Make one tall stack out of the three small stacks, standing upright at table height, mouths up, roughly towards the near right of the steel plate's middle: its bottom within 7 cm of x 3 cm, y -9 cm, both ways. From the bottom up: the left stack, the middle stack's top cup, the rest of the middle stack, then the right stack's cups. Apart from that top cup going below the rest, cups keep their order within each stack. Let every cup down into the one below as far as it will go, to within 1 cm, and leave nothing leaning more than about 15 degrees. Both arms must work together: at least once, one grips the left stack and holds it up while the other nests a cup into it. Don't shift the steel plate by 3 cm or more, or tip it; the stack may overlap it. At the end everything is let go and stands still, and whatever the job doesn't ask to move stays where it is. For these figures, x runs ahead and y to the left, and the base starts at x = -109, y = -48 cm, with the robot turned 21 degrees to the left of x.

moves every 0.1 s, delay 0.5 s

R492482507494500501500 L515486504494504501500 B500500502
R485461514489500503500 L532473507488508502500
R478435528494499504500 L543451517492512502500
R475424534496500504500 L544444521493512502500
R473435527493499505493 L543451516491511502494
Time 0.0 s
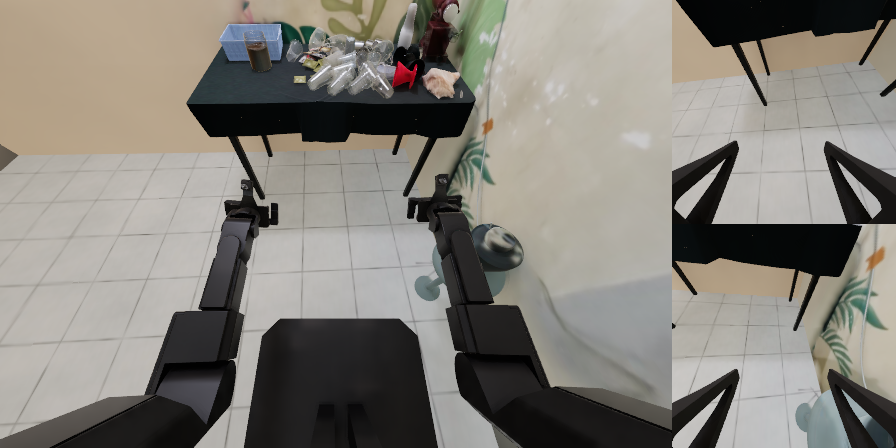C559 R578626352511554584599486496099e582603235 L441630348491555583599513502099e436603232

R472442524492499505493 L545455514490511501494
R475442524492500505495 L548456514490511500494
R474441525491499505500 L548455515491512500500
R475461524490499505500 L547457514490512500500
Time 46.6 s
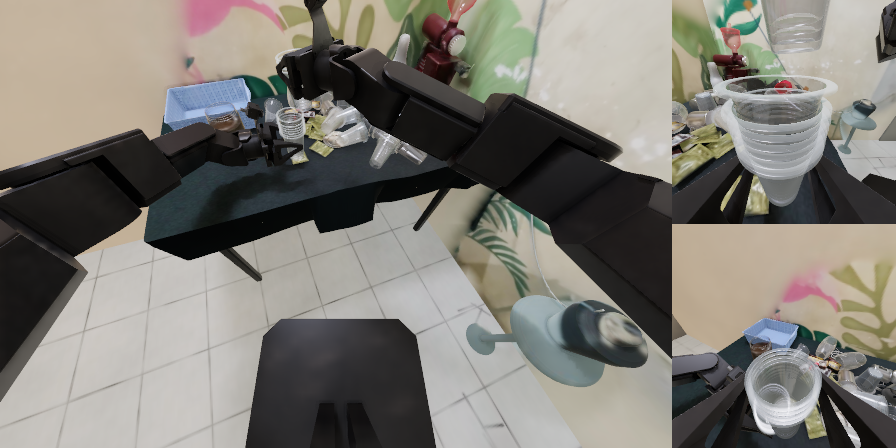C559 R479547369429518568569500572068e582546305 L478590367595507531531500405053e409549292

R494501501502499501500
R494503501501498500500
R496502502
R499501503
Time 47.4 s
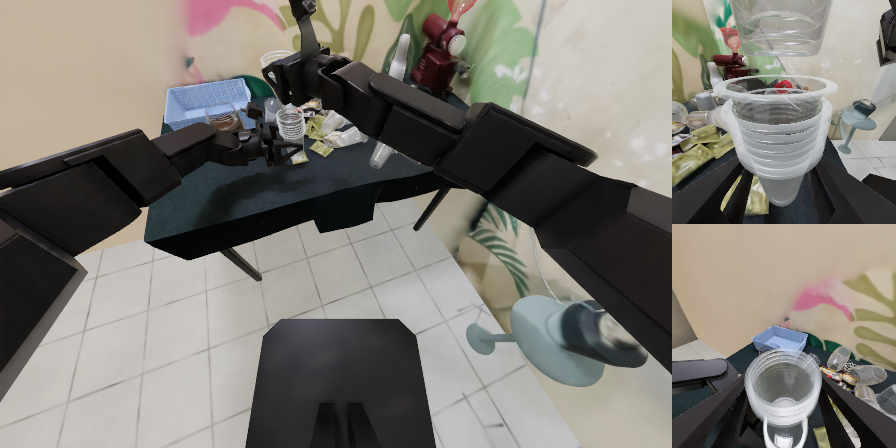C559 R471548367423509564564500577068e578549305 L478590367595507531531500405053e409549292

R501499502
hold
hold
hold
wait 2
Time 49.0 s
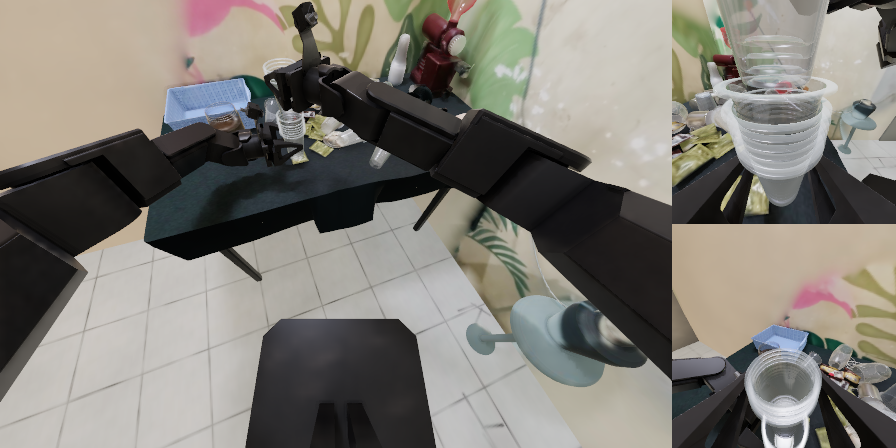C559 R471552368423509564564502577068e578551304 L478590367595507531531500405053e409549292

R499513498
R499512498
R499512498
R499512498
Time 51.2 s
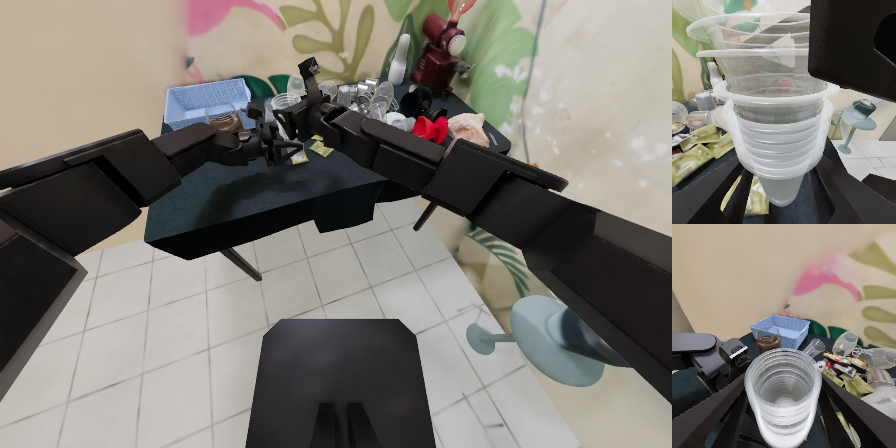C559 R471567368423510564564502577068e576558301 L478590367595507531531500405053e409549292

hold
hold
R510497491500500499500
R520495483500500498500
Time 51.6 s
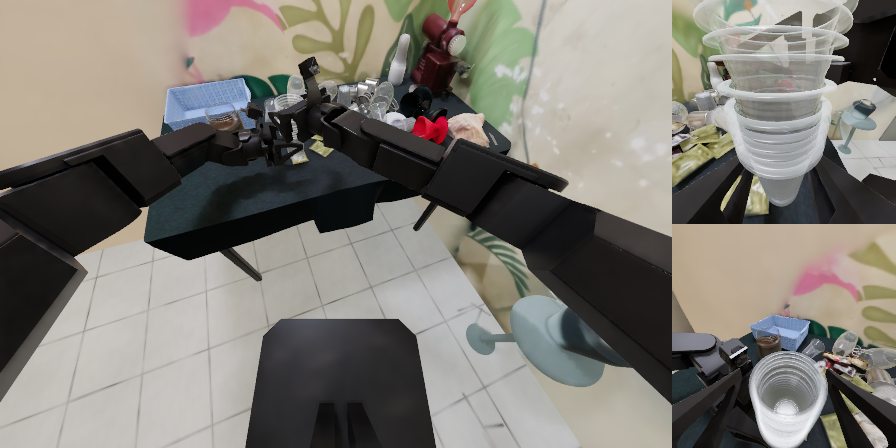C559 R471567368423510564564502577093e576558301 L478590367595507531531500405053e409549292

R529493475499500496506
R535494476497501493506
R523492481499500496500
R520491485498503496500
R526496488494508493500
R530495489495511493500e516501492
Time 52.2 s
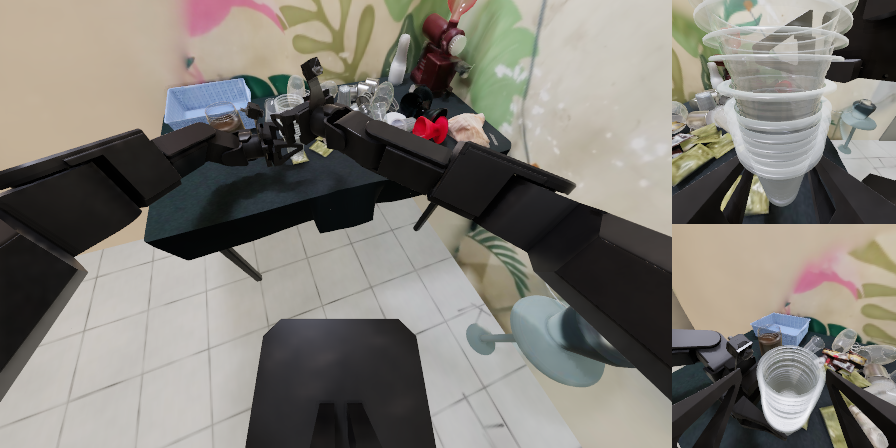C559 R475567365424513564565502576095e580559300 L478590367595507531531500405053e409549292

R530496495495513494500e511501494
R525498495493513496500
R526499497493513494500
R525499500492512495500
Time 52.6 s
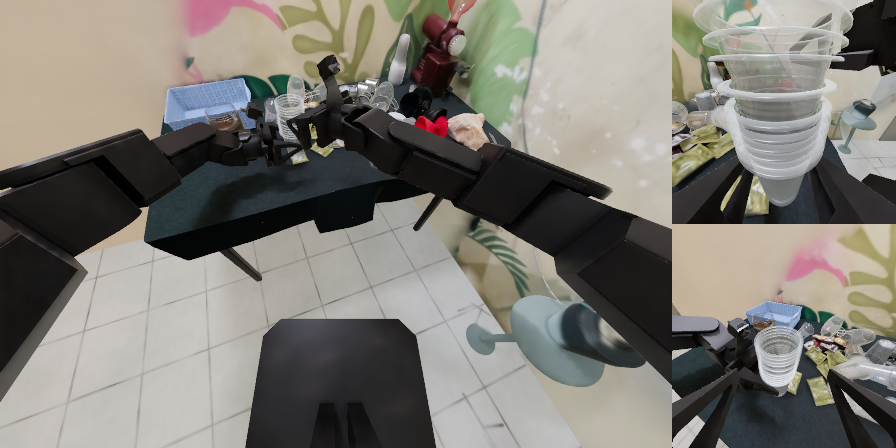C559 R485567360430525567570502572099e589558297 L478590367595507531531500405053e409549292

R525499504492512495500
R524497509492512496500
R522498511491512497500
R521502512489513498500
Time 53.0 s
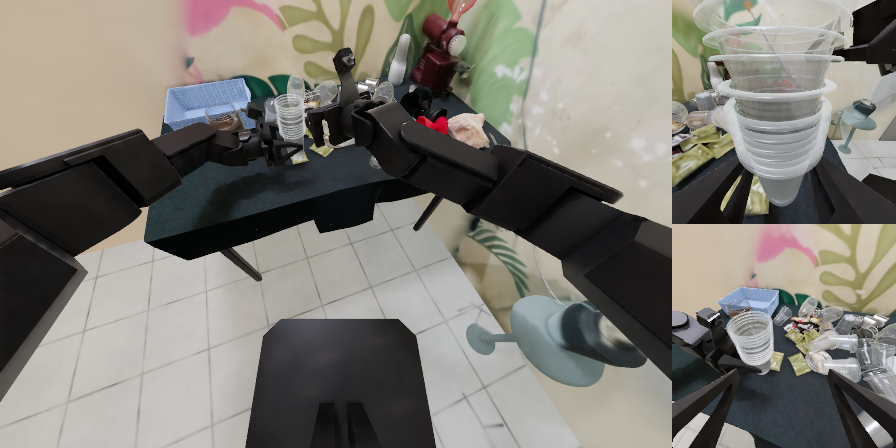C559 R497568359448539577583502555099e591558296 L478590367595507531531500405053e409549292

R521503514489513498500
R519503514489512497500
R520502515489513497500
R521502515489513497500e492487508
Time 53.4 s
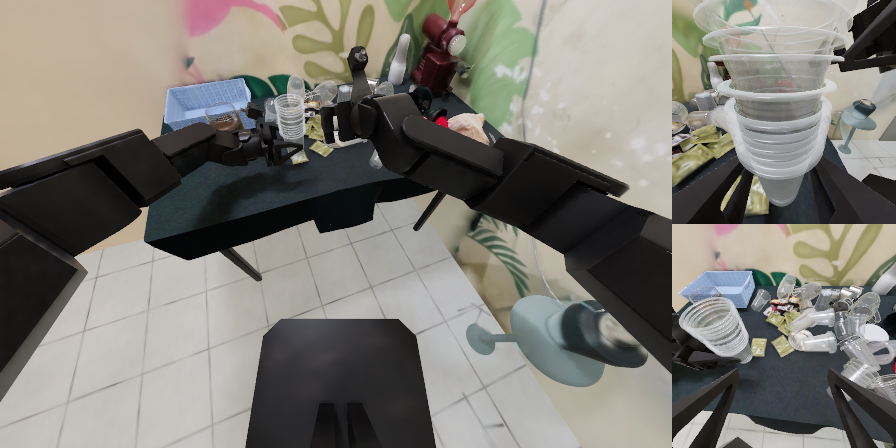C559 R507571360465553577592504538099e591555298 L478590367595507531531500405053e409549292

R521504515489513497500e492487508
R522505516489514498500
R523501516488514497500
R523500516489514497500
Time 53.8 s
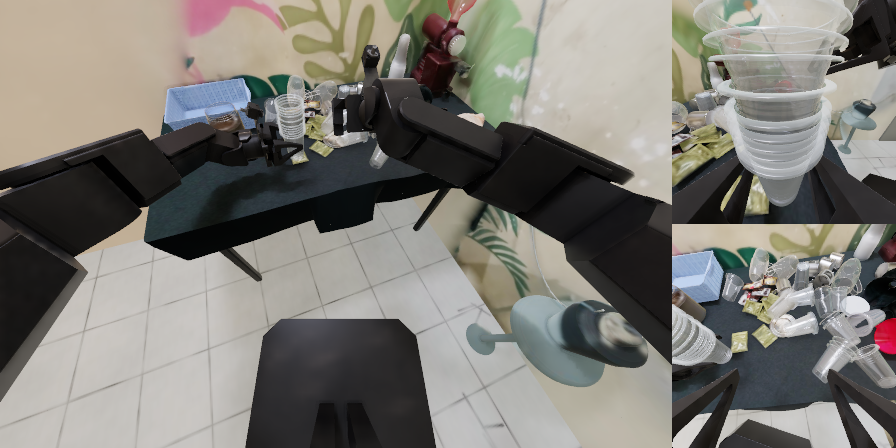C559 R515574364481568571598507520099e590551300 L478590367595507531531500405053e409549292

R522503516489514497500
R522507515488514498500
R523507516488514498500
R522508516489514500495e488478508
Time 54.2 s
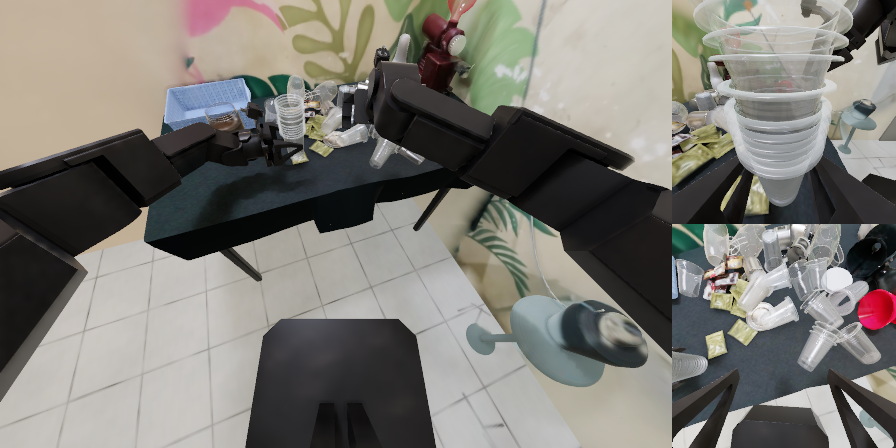C559 R523578367495581559600506500099e586547303 L478590367595507531531500405053e409549292

R520510517489515501495e486479508
R520507518491514500491
R515508515492512502494
R513508511493510502500
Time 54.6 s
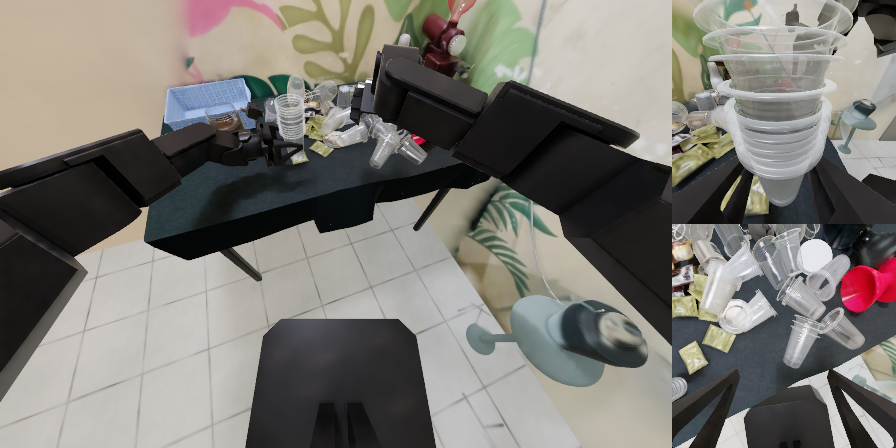C559 R530582371506590543598503481099e582541306 L478590367595507531531500405053e409549292

R510502508497507501500
R508499507498506501495e494486503
R506498507497505502495e494484504
R510495510499505498500
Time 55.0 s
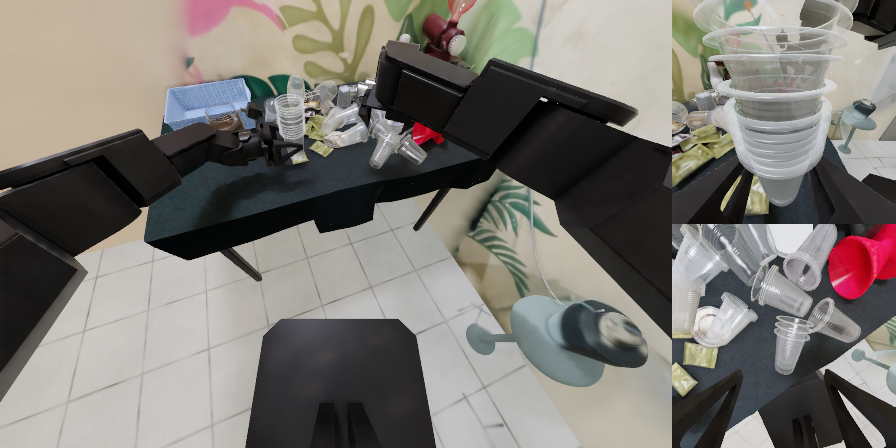C559 R536587376509596526593501464089e577536309 L478590367595507531531500405053e409549292

R509498508498505500500
R506501506497504501500
R507500507497505501500
R506498506498504500500
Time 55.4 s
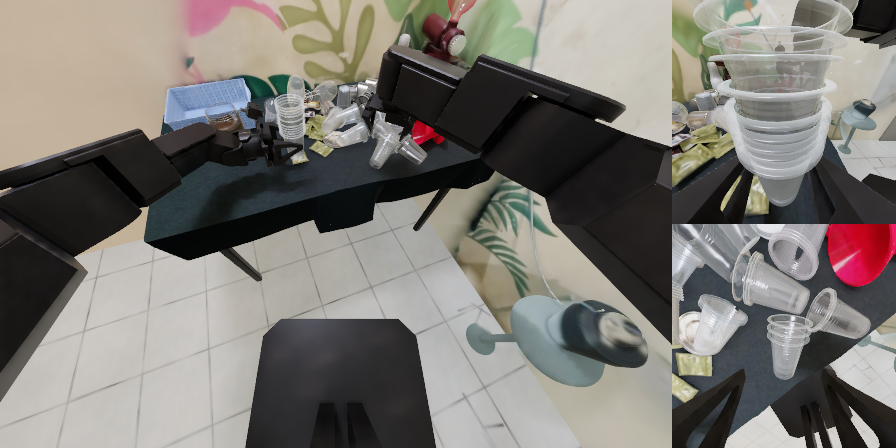C559 R538592377507598517590501456084e574535309 L478590367595507531531500405053e409549292

R505494505e496488502
R503492504e499488502
R506490506503501498500
R505492505
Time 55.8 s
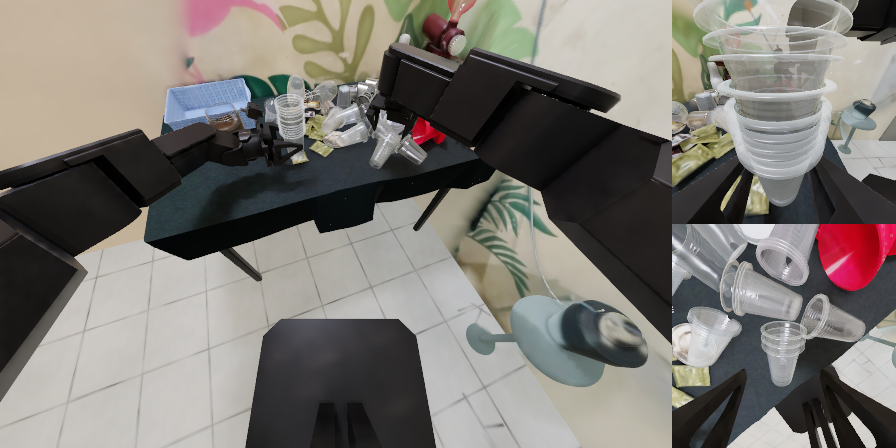C559 R541593379508599513587499451082e570533310 L478590367595507531531500405053e409549292

R504494503
R503495503
R502495502
R502496501
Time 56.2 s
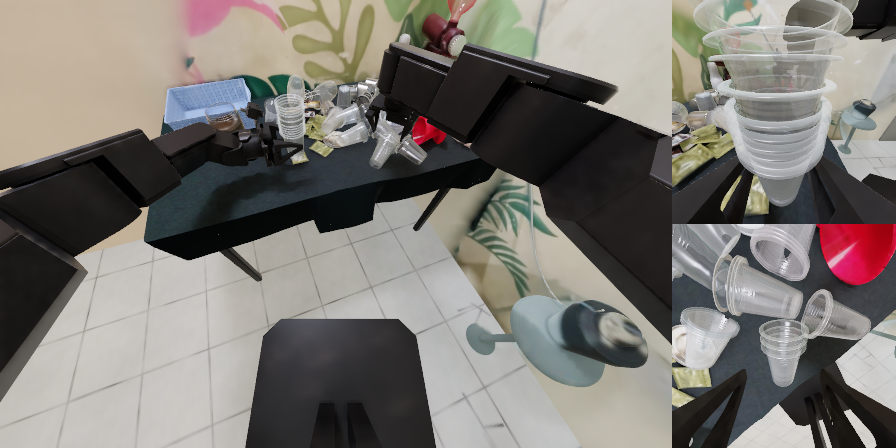C559 R540594379506599510586500449082e568532311 L478590367595507531531500405053e409549292

R502499501
R503500500
R503500500
R502500500
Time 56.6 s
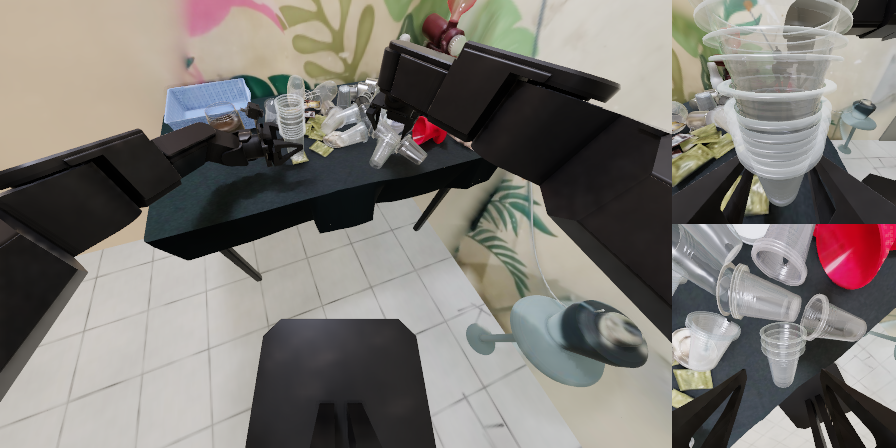C559 R541593380507599511586500449082e568531311 L478590367595507531531500405053e409549292

hold
hold
hold
R498513503
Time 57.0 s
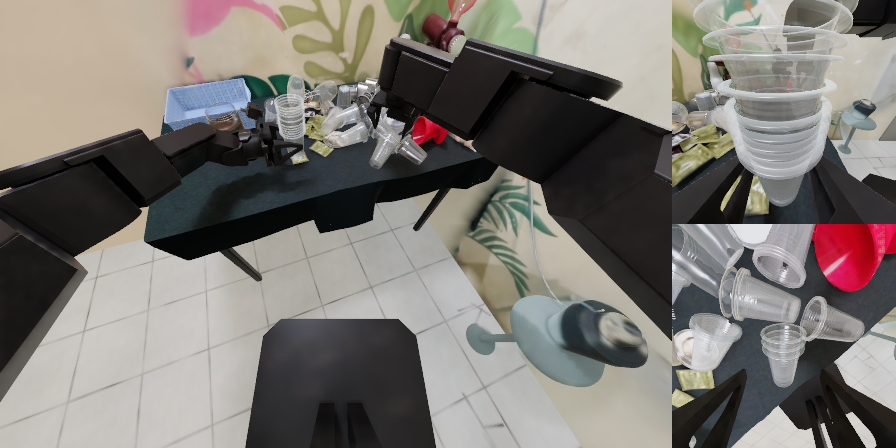C559 R541592380507599512586500448082e568531311 L478590367595507531531500405053e409549292

R498526506
R499537503498502500500
R496546497496502501500
R497540495496502501500
R501529496497502500500
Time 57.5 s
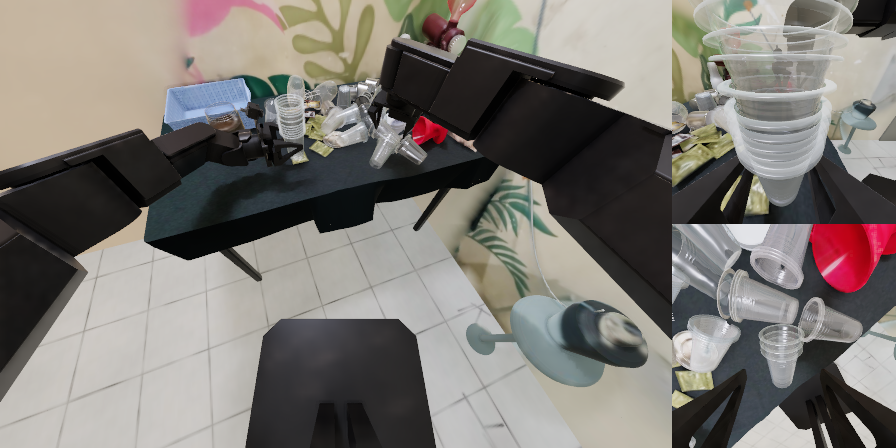C559 R542592381508599513586500449082e568531311 L478590367595507531531500405053e409549292

R500517497
R497512495
R494510494
R493510494
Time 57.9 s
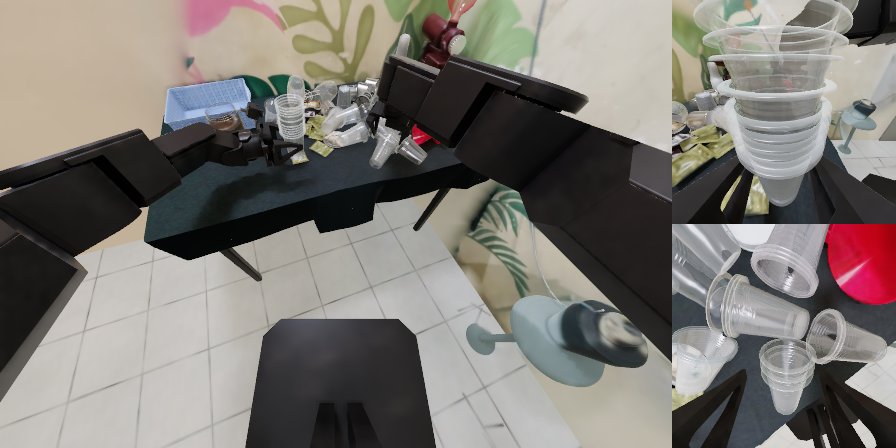C559 R542602384508599514586501449082e563535311 L478590367595507531531500405053e409549292

R493510495498500501495
R493509495498500501495
R494509494498500500490
R496507495498500500490
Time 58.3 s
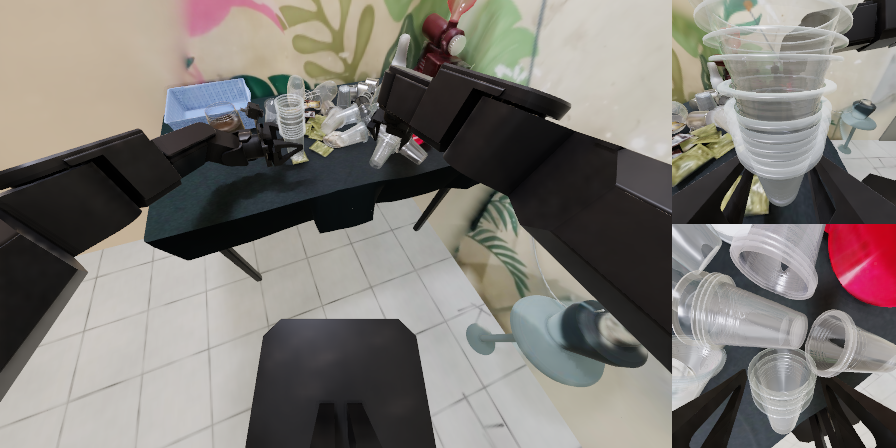C559 R544606385508599514585500448082e560536311 L478590367595507531531500405053e409549292

R498504498499500500490
R499500500500500500490
R499499500500500500490
R500499500500500500490
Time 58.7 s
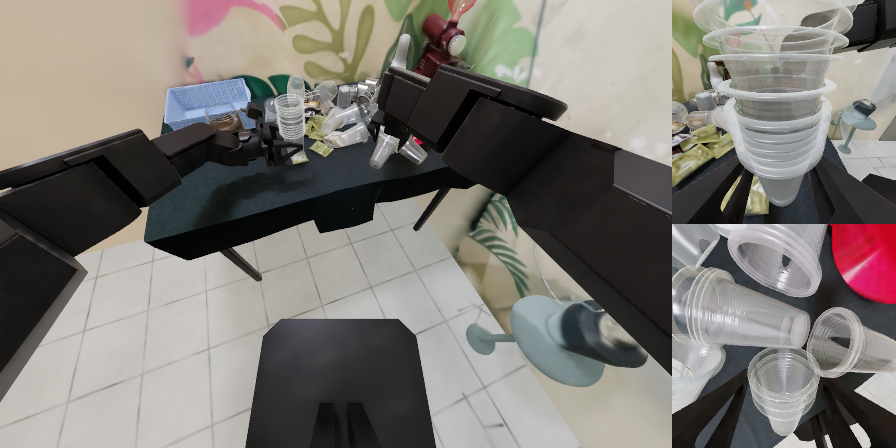C559 R543607384508599513585500448075e559536311 L478590367595507531531500405053e409549292

R499499500500499500495
R500499501500500500495
R497487498505494498495
R494475495510489496505
